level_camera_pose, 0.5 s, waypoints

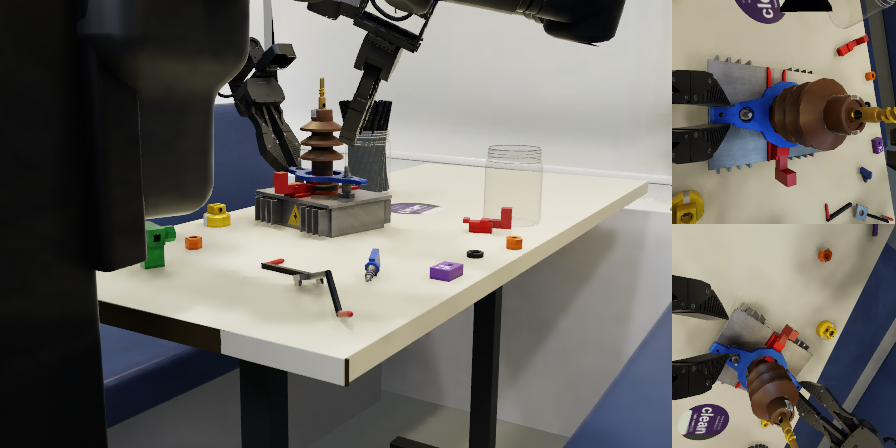R 25 117 1266, -29 85 45, 28 -37 88, 39. L -92 197 1472, 38 82 -43, -75 0 -66, 20. Camera 297, 0 21 98, 100 0 0
R506529566471585545528463588039 L477549618538582457425500434020

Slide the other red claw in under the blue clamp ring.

R529536564482569570577466554049 L477549618539582457426500433008
